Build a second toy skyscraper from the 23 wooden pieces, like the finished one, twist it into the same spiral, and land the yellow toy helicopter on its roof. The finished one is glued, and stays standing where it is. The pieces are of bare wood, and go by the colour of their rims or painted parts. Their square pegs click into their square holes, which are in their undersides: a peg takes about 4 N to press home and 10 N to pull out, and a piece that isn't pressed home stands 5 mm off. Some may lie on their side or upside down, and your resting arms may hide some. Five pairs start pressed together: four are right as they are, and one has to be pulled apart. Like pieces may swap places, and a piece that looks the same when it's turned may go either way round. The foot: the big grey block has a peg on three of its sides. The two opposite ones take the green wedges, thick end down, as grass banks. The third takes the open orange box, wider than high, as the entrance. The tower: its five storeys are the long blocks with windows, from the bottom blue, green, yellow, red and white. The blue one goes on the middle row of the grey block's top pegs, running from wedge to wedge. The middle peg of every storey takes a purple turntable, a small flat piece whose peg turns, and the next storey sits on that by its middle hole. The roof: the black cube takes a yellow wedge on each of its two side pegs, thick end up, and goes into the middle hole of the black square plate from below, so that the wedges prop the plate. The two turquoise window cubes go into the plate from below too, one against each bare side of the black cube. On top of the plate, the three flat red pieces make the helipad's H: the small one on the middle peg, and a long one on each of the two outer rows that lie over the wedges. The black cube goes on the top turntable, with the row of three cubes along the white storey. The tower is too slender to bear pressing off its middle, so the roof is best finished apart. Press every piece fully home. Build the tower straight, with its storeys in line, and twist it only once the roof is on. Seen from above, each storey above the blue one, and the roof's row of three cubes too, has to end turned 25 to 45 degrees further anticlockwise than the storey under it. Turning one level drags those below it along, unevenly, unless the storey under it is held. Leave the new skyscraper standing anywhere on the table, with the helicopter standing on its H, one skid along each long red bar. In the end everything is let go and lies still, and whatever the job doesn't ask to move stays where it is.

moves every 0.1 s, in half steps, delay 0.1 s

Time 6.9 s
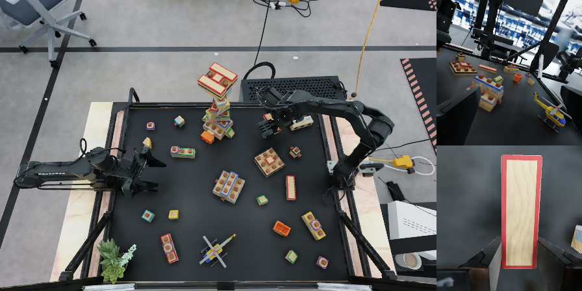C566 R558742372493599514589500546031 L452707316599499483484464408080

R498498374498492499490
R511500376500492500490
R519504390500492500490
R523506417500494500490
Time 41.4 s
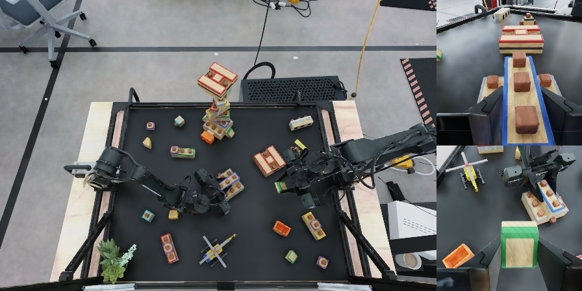C566 R549708305432571482474500597031 L509741319580535548551501414032

L524478486498540492490
L523478487499540493490
L523478487498542495490
L524476490499540493490
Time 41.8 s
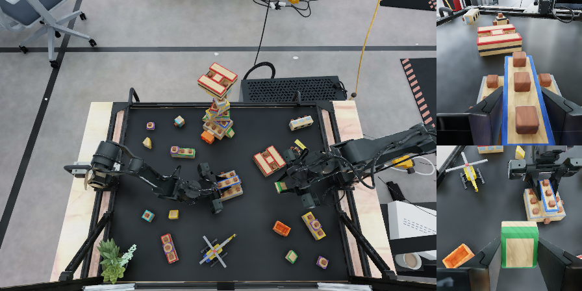C566 R549708305432571482474500597031 L509741318590536524526500403032

L522478489499540493490
L524476490499540493490
L524478490501540494490
L523480492501540494490
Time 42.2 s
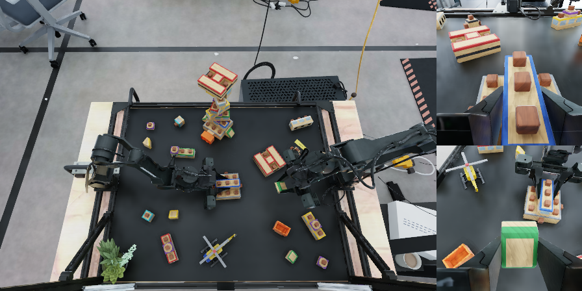C566 R549708305432571482474500597031 L510741317593537499499499400032

L523478492501540494490
L522478494501540494490
L522478494501540494490
L521476495500540491490
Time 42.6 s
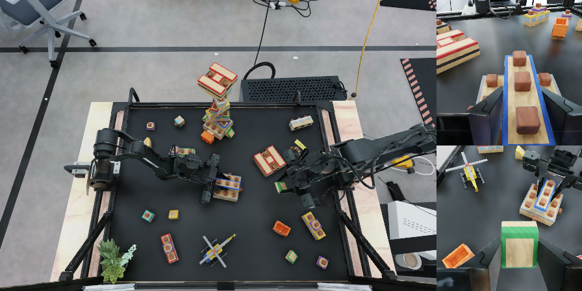C566 R549708305432571482474500597031 L509741316589537474472499404032

L523478496500540491490
L521484495501540494490
L525484500501524494490
L525482504501506494490
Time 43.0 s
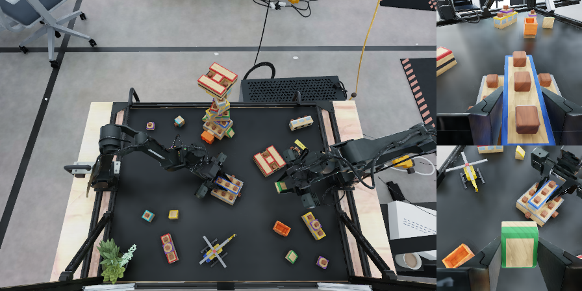C566 R549708305432571482474500597031 L509741314580536451449499414032

L522486505
L520484504
L522482505501500494490
L523482504501500494490
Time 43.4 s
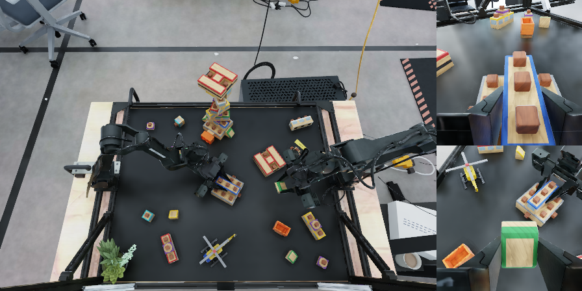C566 R549708305432571482474500597031 L509741314580536452449499414032

L522484505501500494490
L522480505499500493490
L523484504
L522482505
L523482504
L523482504501500494490
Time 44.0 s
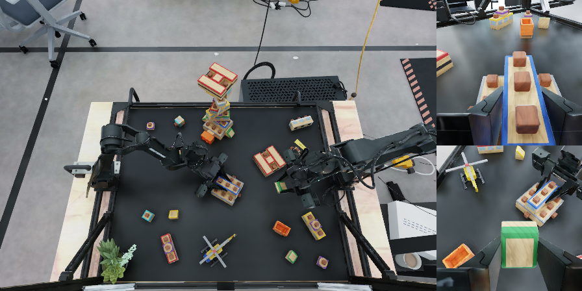C566 R549708305432571482474500597031 L509741314580535452449499414032

L523482504501498494490
L522484505
L523482504
L523482504
L522482505
R496506500500502500490 L522480505
R478514502503510499490 L525480504
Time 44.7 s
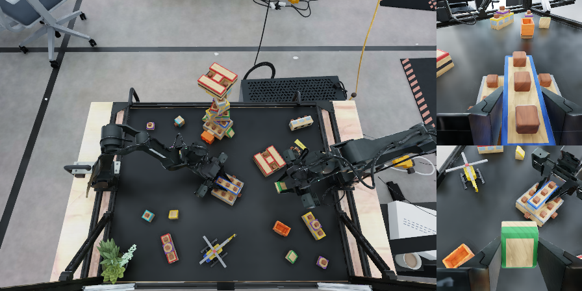C566 R549708304432571482474500597031 L509741314581535452449499414032

R461530501504520497490 L521482503
R446544503503530499490 L522482505501500494490
R437554502502536501490 L520484504
R434566500503540504490 L522480505
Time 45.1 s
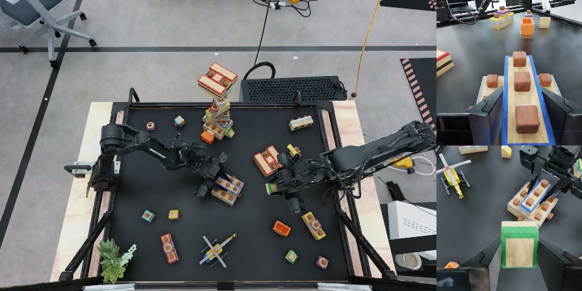C566 R539716305431572496492498600031 L509741314581535452449499414032

R439574499504544509490 L523480504
R446576498504546514490 L523482504
R456574497504544518490 L523482504
R470574497504542518490 L523482504
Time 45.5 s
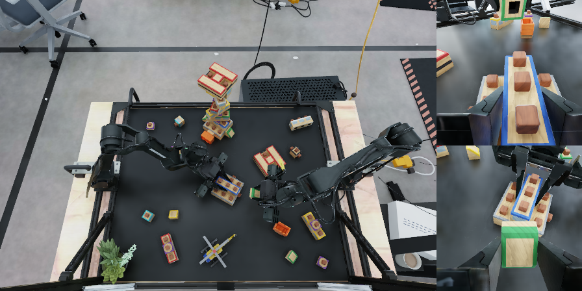C566 R528731304427566520523495597031 L509741314580535452449499414032

R482566499504538523490 L523482504
R492558502502534522490 L522480505501500494490
R498546499502526522490 L522480505501500494490
R503536499500518516490 L523482504
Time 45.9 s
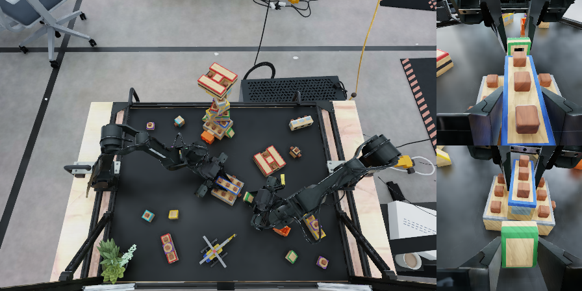C566 R525743304425554539545498589031 L509741314580535452449499414032

R504522502501510510490 L522484505
R501508503501504503490 L522482505
R503504504 L523480508501498494490
L523482504
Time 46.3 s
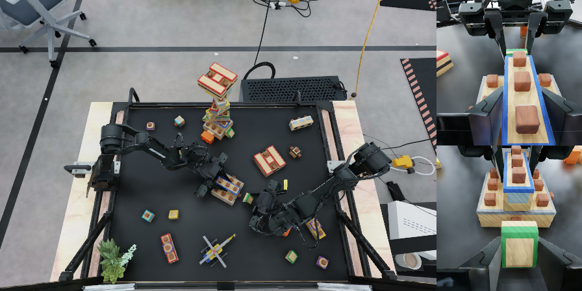C566 R526746304425551542549499587031 L509741314580535452449499414032

L522482505
L521480503
L523482504
L521482503
L521480503
L520484504
L523482504
L521482503
L522480505499500493490
L522482505
L521482503
L522484505
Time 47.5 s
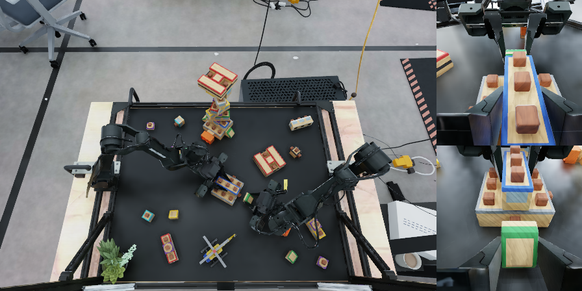C566 R526746304425551542549500587031 L509741314580535452449499414032

L523482504
L521480503
L522480505
L523482504
R492514502499502502490 L523482504
R485528506 L523480504
R486524504 L522482505
R492510507 L522482505
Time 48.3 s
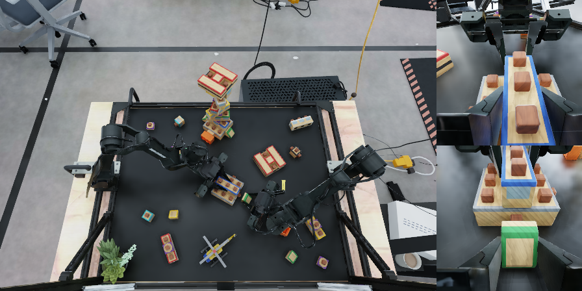C566 R524749305425550543550501587031 L509741314581535452449499414032

R493502505 L522482505
R494502503 L523482504
R494502503 L522482505
R494502503 L523480504
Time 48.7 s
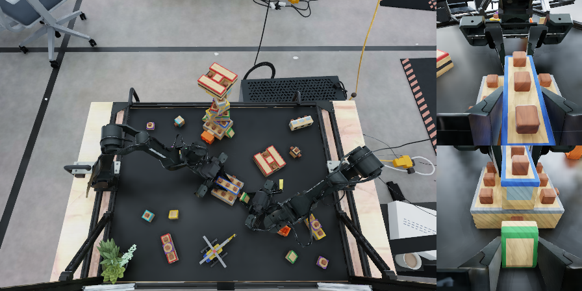C566 R523750306425550543550500587031 L509741314580535452449499414032

R494502503 L521482503
R492500502 L523482504
R490498506 L522484505
R492500507 L520484504
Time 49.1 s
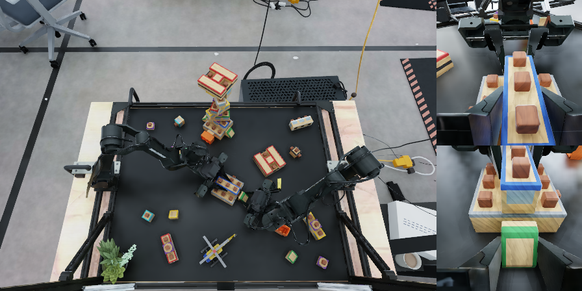C566 R521750307425551543550500587031 L509741314581535452449499414032

R492500507 L523480504
R493500505 L523482504
R494500503 L522484505
R492498502 L522482505
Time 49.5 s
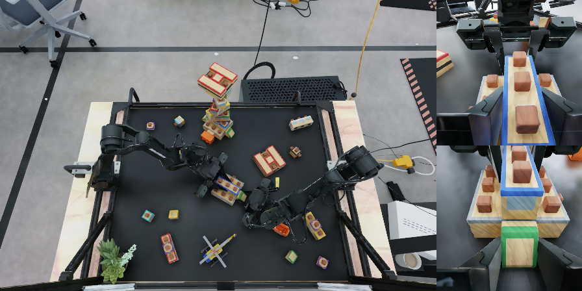C566 R520750307425551543550500587031 L509741314580535452449499414032

R494502503 L522482505
R494500503 L521484503
R495498504 L523482504
R495498504 L523480504
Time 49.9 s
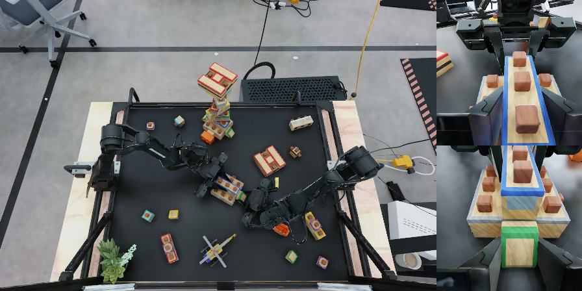C566 R520750307425551543549500587031 L509741314580535452449499414032

R496498503 L523484504
R497498501 L524480506
R499498502 L523480504
L523482504
R500500500 L523480504
L520486504
L523482504
L521482503
L523480504
L523484504
L523482504
L524480502
L522482505
L523482504
L523480504
L523480504
L521484503
L522482501
L523480504
L512486502502500496490
L503494499502500501490
L503492499
L511486501
R505502503 L515488501
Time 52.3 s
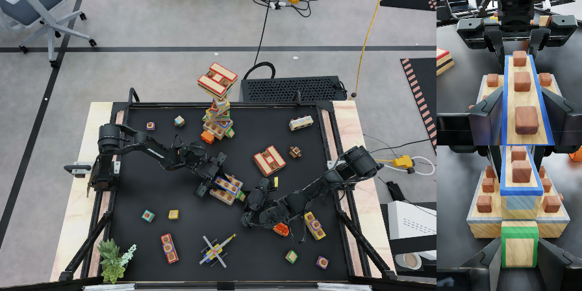C566 R519750307425550542550501587031 L508741315581536453450500413032

R505502503 L517488502
R505504503 L515490501
R505502503 L517488502500502496515
R504504500 L518488501500502496515
R504504500 L516492500499502497513
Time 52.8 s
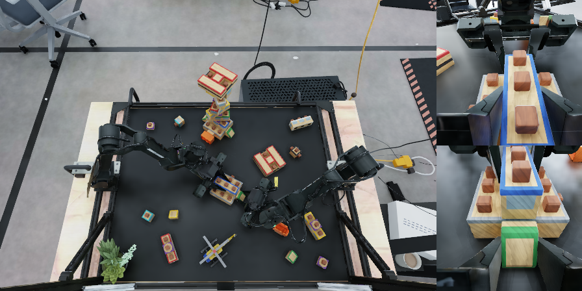C566 R519750308425551542549501587031 L507741314580536451448499414042

L519486503
L519486506
L520486504
L520488504
L514476508
L509468512
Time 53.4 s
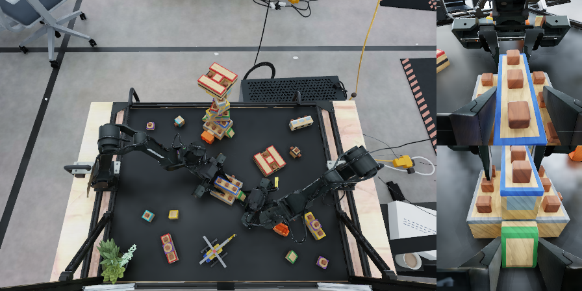C566 R519750308425551543550500587031 L507741314579536451448499415045

L511466513
L509464512
L510456515502498492500
L508452514502500492500
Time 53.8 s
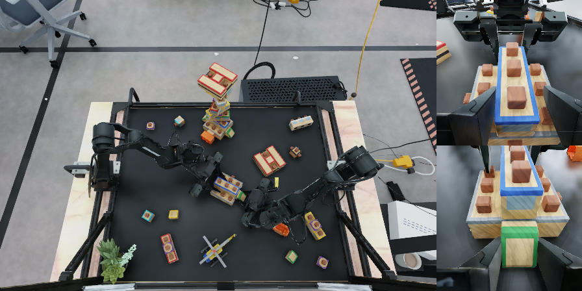C566 R519750307425551543549500587031 L503741316578540452450495414046

L509446512502500492500
L510444515503500490500
L514448512501502489500
L520456509501500489500
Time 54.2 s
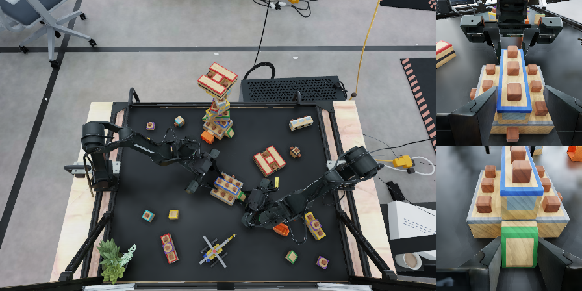C566 R519750307425551543550500587031 L500736317578540452450495414046

L523464504503500490500
L525468504503500490500
L524466506501502489500
L525468504501502489500
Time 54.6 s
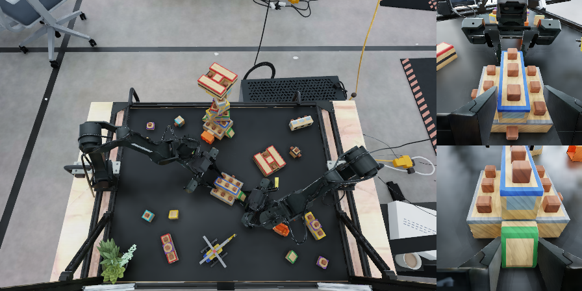C566 R519750307425551543550500587031 L500736317578540452450495414046

L527468505501500489500
L526468503503500490500
L524470506503500490500
L526468507503500490500
